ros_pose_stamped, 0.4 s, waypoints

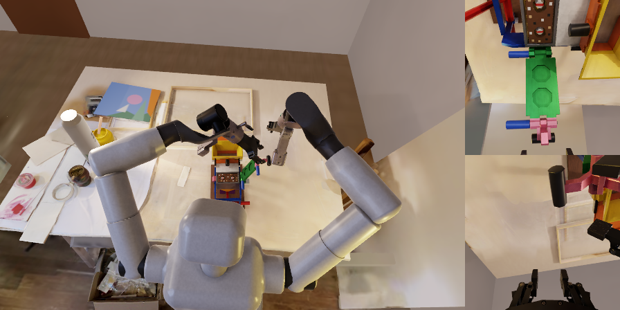R 492 -182 338, 45 7 -89, 11 99 13, 31. L 396 -122 321, 7 -63 -77, 99 10 1, 56. Camera -195 -36 1152, 57 1 -82, 6 -100 3
right_pose: {position: {x: 0.4919, y: -0.1819, z: 0.3377}, orientation: {x: 0.067, y: 0.970, z: 0.052, w: 0.228}}
right_gripper: {position: 0.0308}
left_pose: {position: {x: 0.3957, y: -0.1218, z: 0.3210}, orientation: {x: 0.632, y: 0.697, z: -0.223, w: 0.255}}
left_gripper: {position: 0.0555}

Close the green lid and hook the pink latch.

right_pose: {position: {x: 0.4919, y: -0.1818, z: 0.3377}, orientation: {x: 0.067, y: 0.970, z: 0.052, w: 0.228}}
right_gripper: {position: 0.0316}
left_pose: {position: {x: 0.3953, y: -0.1511, z: 0.2865}, orientation: {x: 0.634, y: 0.695, z: -0.224, w: 0.255}}
left_gripper: {position: 0.0558}
